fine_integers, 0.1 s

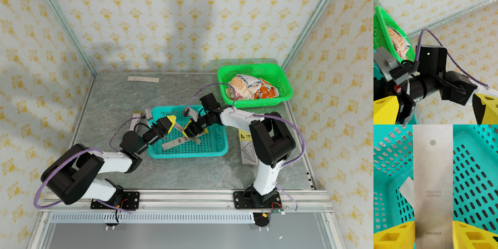R 303 3 71, -6 77 -64, 84 -31 -45, 34. L 277 56 210, 61 -77 16, -35 -9 93, 66. Camera -112 3 855, 50 -1 -87, 0 -100 0
30321,256,7145,-20082,-11304,-4550,3410,27705,5559,21036,14425,2418,8326,6579

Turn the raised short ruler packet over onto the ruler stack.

30990,-117,13276,-18174,-9185,-5340,2868,27703,5565,21055,14421,2417,8329,6496
